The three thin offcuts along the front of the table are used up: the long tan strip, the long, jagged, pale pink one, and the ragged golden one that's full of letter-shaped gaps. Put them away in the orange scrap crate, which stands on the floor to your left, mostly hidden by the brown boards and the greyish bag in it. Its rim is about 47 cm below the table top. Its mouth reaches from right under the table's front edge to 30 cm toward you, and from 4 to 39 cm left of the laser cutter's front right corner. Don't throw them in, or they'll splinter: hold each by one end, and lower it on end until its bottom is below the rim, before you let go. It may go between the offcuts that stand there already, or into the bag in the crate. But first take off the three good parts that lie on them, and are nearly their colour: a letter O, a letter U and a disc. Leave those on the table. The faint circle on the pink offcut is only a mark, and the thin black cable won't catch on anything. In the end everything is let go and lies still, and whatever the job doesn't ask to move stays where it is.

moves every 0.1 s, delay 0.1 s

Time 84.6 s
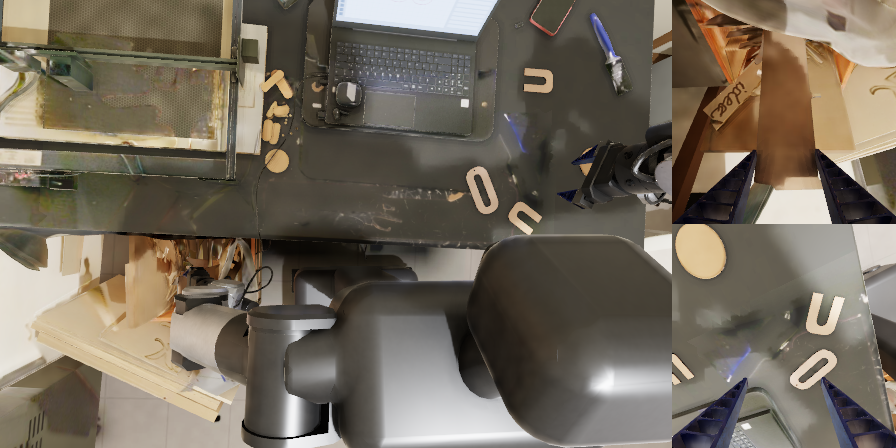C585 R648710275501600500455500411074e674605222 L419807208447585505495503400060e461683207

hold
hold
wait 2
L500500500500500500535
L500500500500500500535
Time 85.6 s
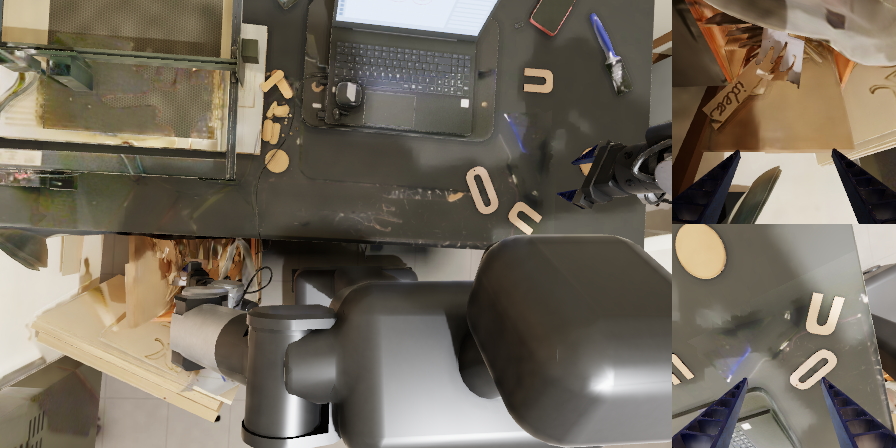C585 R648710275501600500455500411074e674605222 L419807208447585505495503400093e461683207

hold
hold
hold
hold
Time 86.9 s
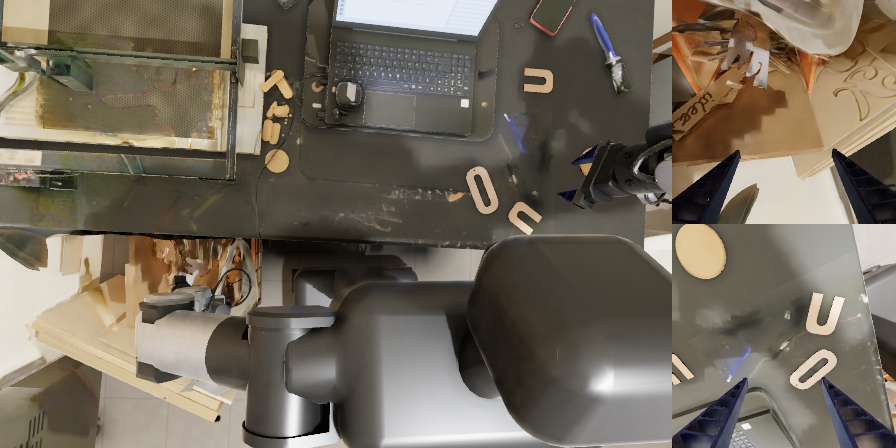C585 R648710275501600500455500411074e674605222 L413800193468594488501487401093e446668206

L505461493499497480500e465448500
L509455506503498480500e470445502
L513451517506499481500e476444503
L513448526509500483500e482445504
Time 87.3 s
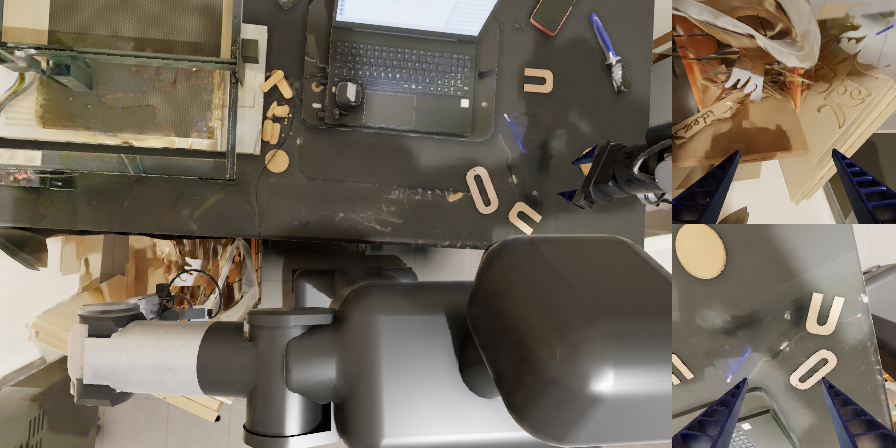C585 R648710275501600500455500411074e674605222 L415782194496599490501490401093e434647207

L514451531510501486500e488451506
L511457531510501490500e493459508
L510466525508501492500e496469506
L507479515505501495500e498482503
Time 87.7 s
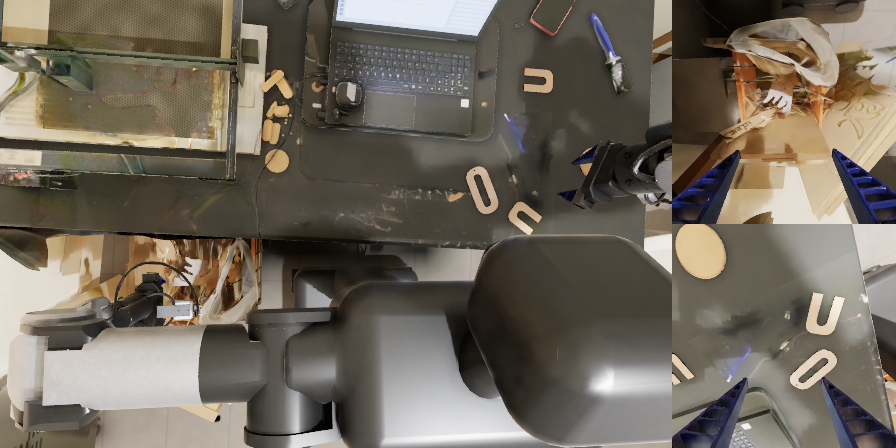C585 R648710275501600500455500411074e674605222 L420764206512599504498504400093e429631208

L503492505e500493501
L502498501
hold
hold
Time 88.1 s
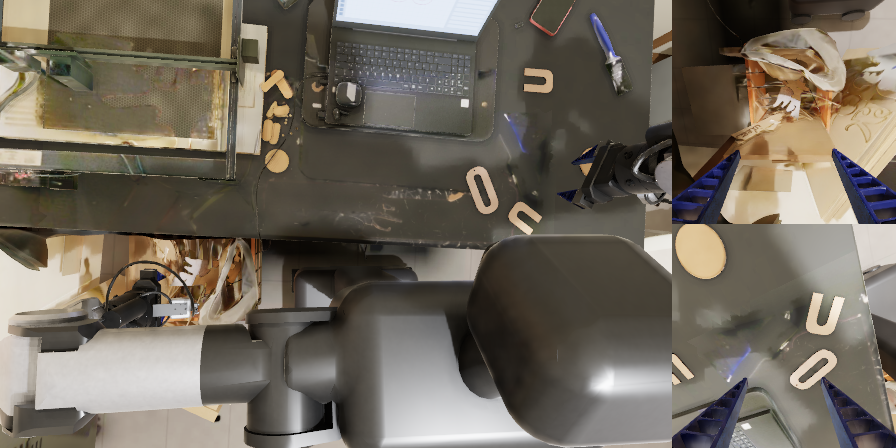C585 R648710275501600500455500411074e674605222 L420762207514599505498505400093e429628209

hold
hold
hold
hold
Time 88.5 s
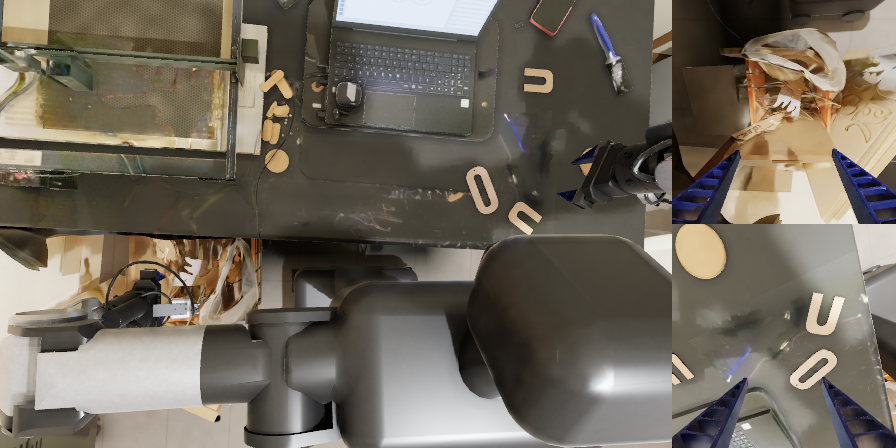C585 R648710275501600500455500411074e674605222 L421762208514599505498506400093e429627209

hold
hold
hold
hold
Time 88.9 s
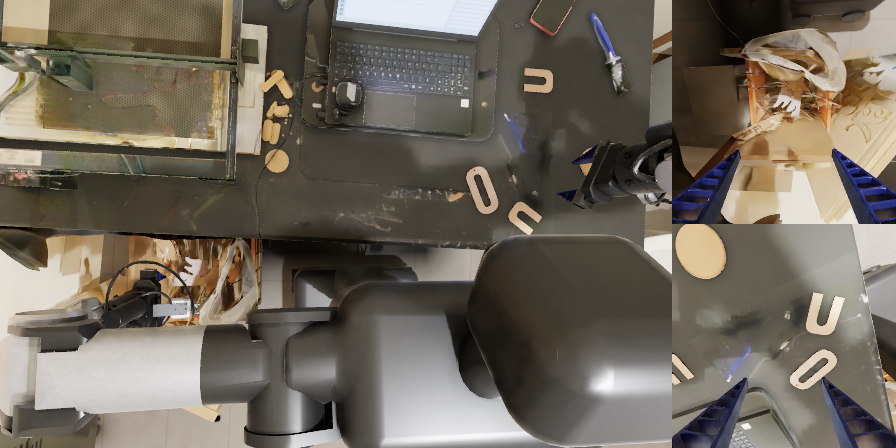C585 R648710275501600500455500411074e674605222 L421762208514599505498506400093e429627209

hold
hold
hold
hold
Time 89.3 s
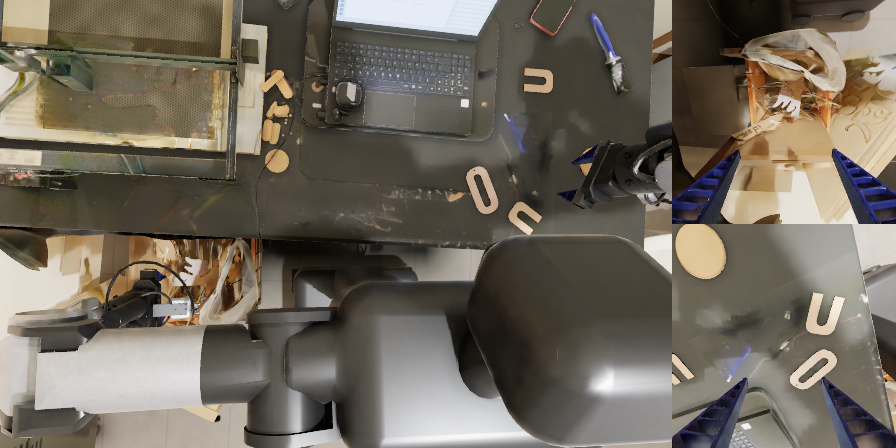C585 R648710275501600500455500411074e674605222 L421762207514599505498506400093e429627209

done
